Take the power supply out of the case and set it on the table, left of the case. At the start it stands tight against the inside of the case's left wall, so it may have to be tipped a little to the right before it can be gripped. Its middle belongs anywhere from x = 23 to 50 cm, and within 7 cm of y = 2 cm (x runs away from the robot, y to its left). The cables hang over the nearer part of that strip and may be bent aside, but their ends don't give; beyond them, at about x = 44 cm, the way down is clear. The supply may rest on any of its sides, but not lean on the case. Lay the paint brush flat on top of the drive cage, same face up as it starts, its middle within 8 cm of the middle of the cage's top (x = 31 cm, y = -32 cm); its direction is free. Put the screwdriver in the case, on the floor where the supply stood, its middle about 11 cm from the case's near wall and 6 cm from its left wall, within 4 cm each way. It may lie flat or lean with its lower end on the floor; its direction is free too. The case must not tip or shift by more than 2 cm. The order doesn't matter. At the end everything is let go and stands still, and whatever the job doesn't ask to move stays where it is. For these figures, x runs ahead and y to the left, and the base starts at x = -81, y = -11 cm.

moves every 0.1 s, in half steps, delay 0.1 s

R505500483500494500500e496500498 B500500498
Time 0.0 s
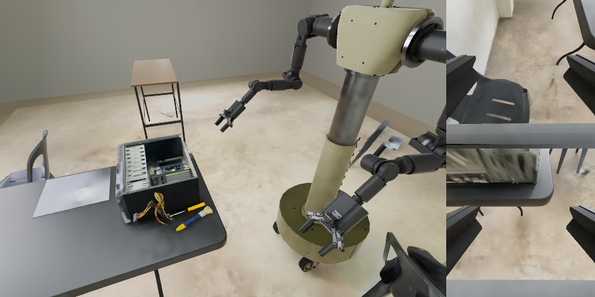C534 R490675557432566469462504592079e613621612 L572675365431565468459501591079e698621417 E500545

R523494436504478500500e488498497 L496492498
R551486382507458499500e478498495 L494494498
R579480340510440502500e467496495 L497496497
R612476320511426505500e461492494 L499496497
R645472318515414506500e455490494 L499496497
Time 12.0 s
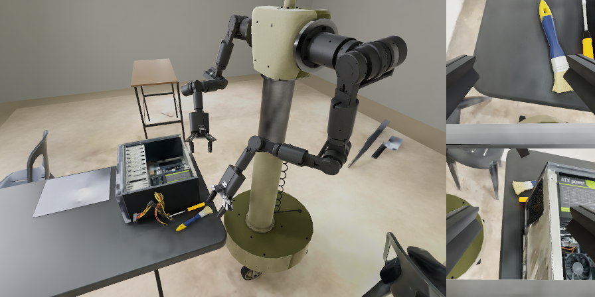C534 R473666478508577437409480464079e495615595 L488696418451582472451500587079e593623409 E500545

B519495499
B519495500
B518495500
B518495499
B518495499
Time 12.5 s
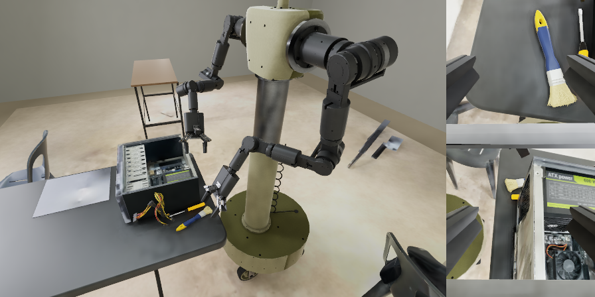C534 R467666477508577437409480464079e489615594 L482696417451582472451500587079e587623408 E500545

B519495499
B519495499
B514496500
B509497500
hold
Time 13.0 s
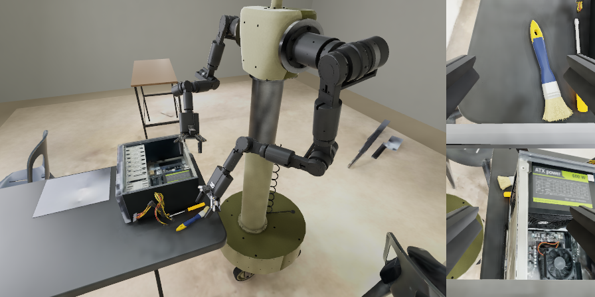C534 R461666476508577437409480464079e484615593 L476696417451582472451500587079e581623407 E500545

hold
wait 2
L495510507501498503485
L489520511501496503485
L489520513501496503489
L489516513e498500527
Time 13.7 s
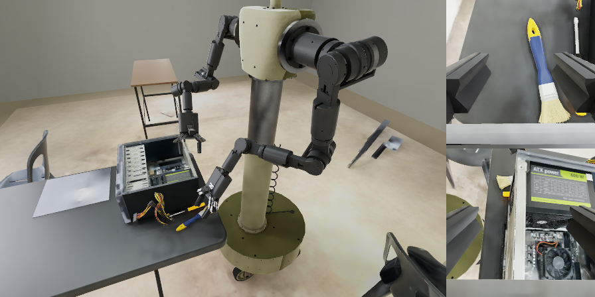C534 R461666476508577437409480464079e483615593 L475699419450582472449499586060e580623410 E500545

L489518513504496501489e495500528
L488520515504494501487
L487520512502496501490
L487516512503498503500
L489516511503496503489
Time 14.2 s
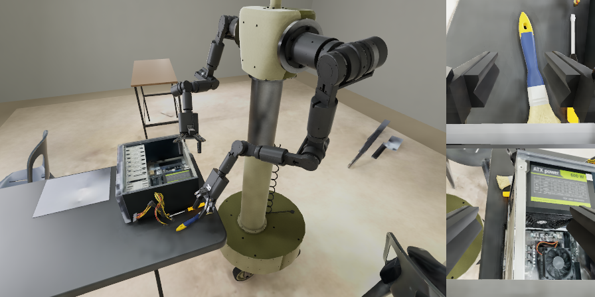C534 R461666476508577437409480464079e483615593 L472704422450582472446495584046e577622414 E500545

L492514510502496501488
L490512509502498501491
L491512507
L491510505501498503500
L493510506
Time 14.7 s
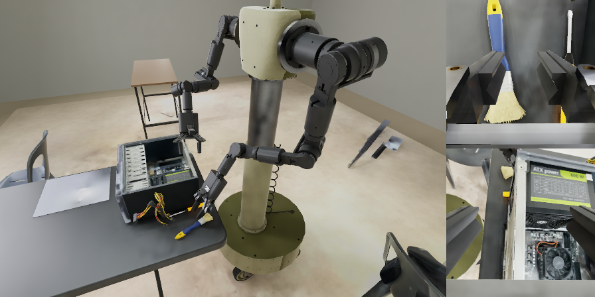C534 R461666476508577437409480464079e483615593 L470708424449582472444493582032e574622416 E500545

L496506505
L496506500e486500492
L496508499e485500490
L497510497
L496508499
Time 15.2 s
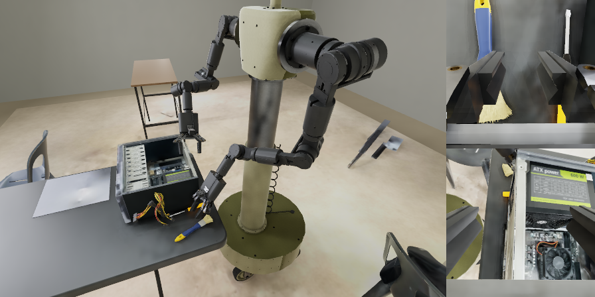C534 R461666476508577437409480464079e483615593 L469710425449581472443493582032e572622415 E500545

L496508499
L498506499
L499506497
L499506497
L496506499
